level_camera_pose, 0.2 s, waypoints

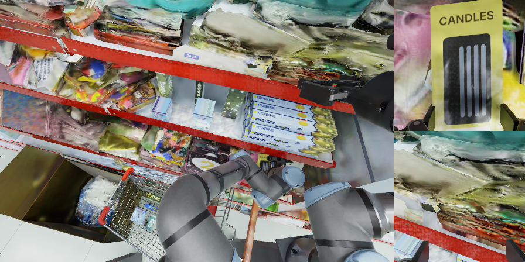R 267 244 272, -9 54 84, 99 -2 12, 88. L 398 892 258, 7 96 27, 97 0 -24, 74. Camera 655, 5 86 51, 100 -5 0
R567561318491554584599498512088 L600723315507596527597500476074

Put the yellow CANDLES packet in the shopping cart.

L602723312509596527597497478034
